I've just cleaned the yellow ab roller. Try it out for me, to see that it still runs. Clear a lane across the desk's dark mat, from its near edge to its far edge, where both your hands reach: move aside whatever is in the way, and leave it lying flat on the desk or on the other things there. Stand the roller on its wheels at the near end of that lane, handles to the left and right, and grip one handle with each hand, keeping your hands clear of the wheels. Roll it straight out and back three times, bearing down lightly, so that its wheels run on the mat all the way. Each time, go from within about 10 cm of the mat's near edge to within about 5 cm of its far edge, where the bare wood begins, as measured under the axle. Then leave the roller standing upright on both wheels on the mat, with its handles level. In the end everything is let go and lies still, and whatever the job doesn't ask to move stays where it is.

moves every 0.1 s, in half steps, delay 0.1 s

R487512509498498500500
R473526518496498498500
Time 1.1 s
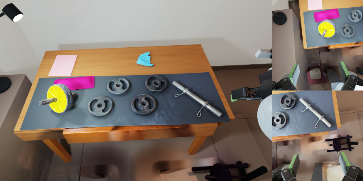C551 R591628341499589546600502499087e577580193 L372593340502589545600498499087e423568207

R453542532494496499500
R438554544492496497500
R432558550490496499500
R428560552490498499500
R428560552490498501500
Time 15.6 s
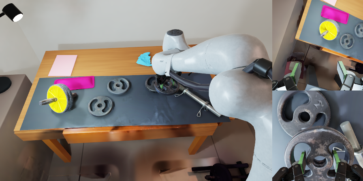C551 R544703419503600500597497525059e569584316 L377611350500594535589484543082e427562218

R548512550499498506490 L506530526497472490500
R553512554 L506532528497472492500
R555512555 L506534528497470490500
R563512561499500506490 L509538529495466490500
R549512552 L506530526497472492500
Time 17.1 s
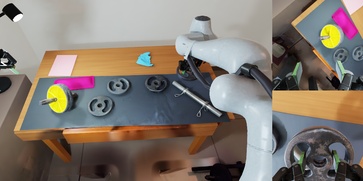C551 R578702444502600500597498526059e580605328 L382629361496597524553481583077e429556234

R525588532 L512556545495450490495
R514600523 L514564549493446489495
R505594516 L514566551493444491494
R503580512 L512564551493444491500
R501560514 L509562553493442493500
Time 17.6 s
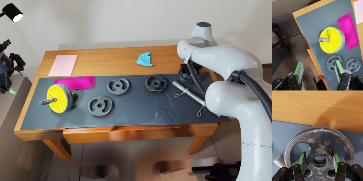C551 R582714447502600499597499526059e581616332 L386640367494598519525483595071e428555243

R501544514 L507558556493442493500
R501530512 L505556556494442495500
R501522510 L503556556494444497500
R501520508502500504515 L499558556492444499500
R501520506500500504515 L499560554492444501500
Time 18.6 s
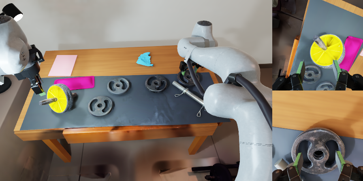C551 R582712451500600502597499526074e581619332 L392664381492600505455492589064e421556268

R502466482494512501500 L494552543496454504500
R502444482494518501500 L495546539496460504500
R482440475494530501500 L495544535496460504500
R459448471496538500500 L495546531497460506500
R451470468496536498500 L494542527497464506500
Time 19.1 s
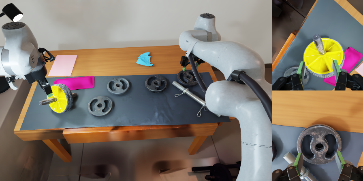C551 R581700451499600502598501518074e580615331 L392675385491600499432495573063e417559278

R436496457494536497500 L494536523499470506500
R427514450492536497500 L492528521499476506500
R419522449492538499500 L489524517501480506500
R415528451494538499500 L489514517501486506500
R416530453496536498500 L489506515500492504500
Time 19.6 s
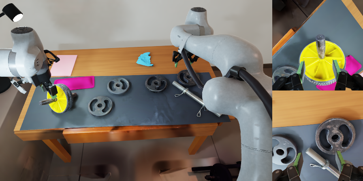C551 R566693448499600501600501499074e575606329 L393681386490599495420495560063e416561283

R418532455498536496500 L489502515500496504500
R418536455498536496500 L489498515
R418538455498538498500 L491498515
R418540455498538498500 L493498515
R422550457498540498500 L495500512
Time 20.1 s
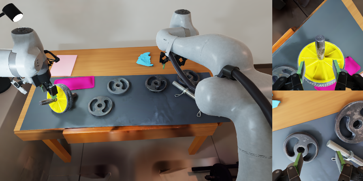C551 R548694443499600501598501479074e567602326 L392682386489599495419494559063e415561284

R424560458498542498500 L497502508
R434564462498540498500 L498502504
R451576468498538498500
R470582473498536498500
R482586479498532498500 L500498496
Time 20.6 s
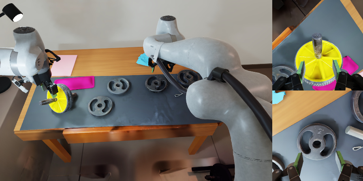C551 R533699437499600500591501459074e561601325 L391682388488599495419493558063e415562286

R489584485498528498500 L500496496
R493578489500522498500 L500498496
R497572492500518498500 L500498496
R499566492500516498500 L500498496
R503562492500514498500 L500498496
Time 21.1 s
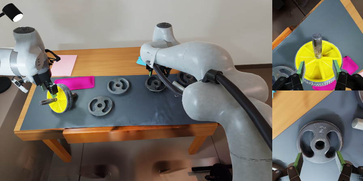C551 R530706436499600500585501448074e559603325 L391682388488599495419493558063e415562286

R503562494500514498500 L500496498
R503562494500512498500 L500496498
R503562492498512498500
R503560492498512498500
R503552494500510498500
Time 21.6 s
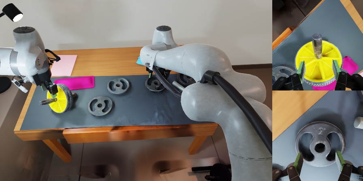C551 R530710436499600500583501444074e558604326 L391682388488599495419493558063e415562286

R502546496500508498500
R502542496500506498500
R501542494500506498500
R501542494500506498500
R501538494500506498500
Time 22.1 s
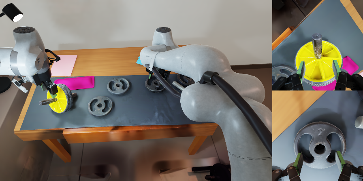C551 R530712436499600500582501442074e558605326 L391682388488599495419493558063e415562286

R502528496
R502514498
hold
R502492500
R502490500
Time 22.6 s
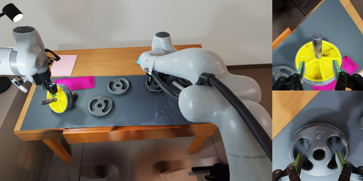C551 R530717435500600500580500441074e558607327 L391681388488599495419493558063e415562286

R500490500
R500490498
R500492498
R500494498
R502498496
R501500494
R501502494
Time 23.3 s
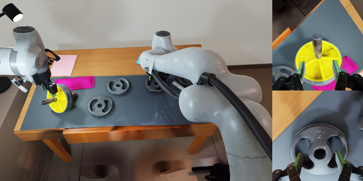C551 R530716436500600501580501441074e558607327 L391681388488599495419493558063e415562286

R501502494
R503504494
R504506496
R504506498
R504504498
R502502500
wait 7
R502510502 L498520496
R502520502 L494538495
R500528502 L489566491502498500500
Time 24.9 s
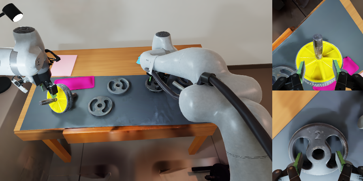C551 R530717435500600500580500440074e558607327 L392682387488599494419494558063e415562286

R500536504 L483588493
R499532508 L484578499
R497526510 L486572505
R497518512 L489564511
R497514512 L491546515
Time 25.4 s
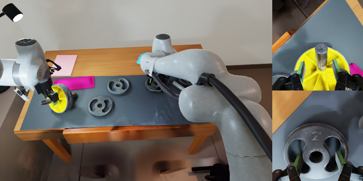C551 R531720434500600499580499440074e558608327 L390693384489599495419494559063e413563288

R497514512 L493532515
R497512510 L495522512
R497508510 L495514514
R497502508500498500460 L495514514502496502460
R497498508500498500460 L495514512502496502460
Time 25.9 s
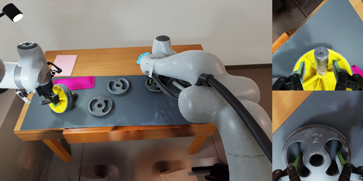C551 R531722434500600500580500440073e558609327 L390696384489599495419494559063e413564290

R499496506500498500460 L495514512502496502460
R502498498498498498460 L497512510500498500460
R502498498498498498460 L499508508500500500472
R502498498498498498460 L501500506500500500475
R502498498 L501500506500500500475
